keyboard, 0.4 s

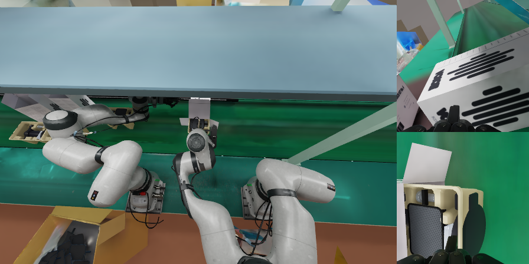R -12 780 395, 2 84 54, -4 54 -84, 0. L -139 810 685, 96 25 9, -2 40 -92, 0. Camera 923, -2 89 46, 100 2 0

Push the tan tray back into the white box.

R> a9 f23 s12 i7 l1 L> d9 f15 w56 k1 l1
